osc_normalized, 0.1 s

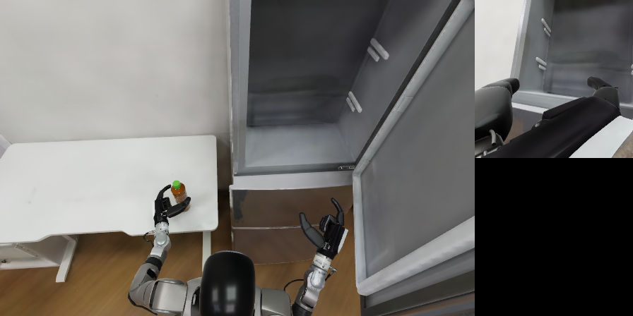R 283 -290 348, 72 45 52, 46 -88 12, 101, tips -2 50 197, 2 171 199, -6 101 122, -28 105 122, -47 110 119. L 430 252 144, 85 -52 9, 52 85 -3, 101, tips 19 48 197, 23 168 201, 23 99 124, 44 101 121, 65 103 122. Camera -104 -36 1087, 62 3 -78, 6 -100 1

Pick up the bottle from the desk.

[0.009, 0.071, -0.023, -0.029, 0.036, 0.085, -1.00, 0.000, 0.000, 0.000, 0.000, 0.000, 0.000, 0.000, 0.000, 0.000, 0.000, 0.000, 0.000, 0.000, 0.000, 0.000, 0.016, -0.010, 0.003, -0.007, 0.003, -0.001, -0.22, 0.002, 0.056, 0.001, -0.004, -0.065, 0.000, 0.000, 0.000, 0.000, 0.000, 0.000, 0.000, 0.000, 0.000, 0.000]
